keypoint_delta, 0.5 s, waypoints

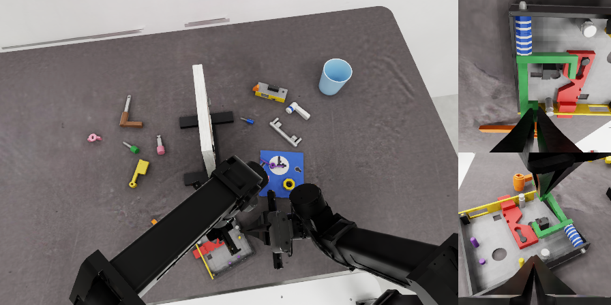R 31 720 71, -87 49 -4, -4 1 100, 0. L -61 694 77, -31 93 -18, 51 0 -86, 4. Camera 747, -1 94 35, 100 1 0

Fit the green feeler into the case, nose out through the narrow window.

R505509496508513505509514505 L502502501500500506505500498
